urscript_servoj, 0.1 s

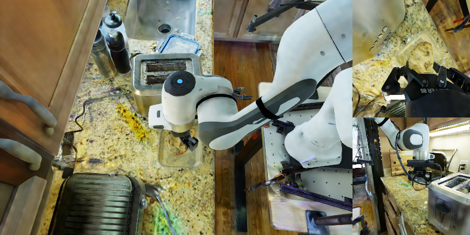R joints -9 3 17 -133 0 137 -42, 505 72 103, -1 1 -100, -76 64 1, 78. Camera 494 360 850, 3 -45 -89, -100 -8 0
servoj([-0.1538, 0.0500, 0.2927, -2.3294, -0.0060, 2.3899, -0.7384])
rq_move(30)

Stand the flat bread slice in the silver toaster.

servoj([-0.1497, 0.0404, 0.2928, -2.3241, -0.0042, 2.3805, -0.7325])
rq_move(29)
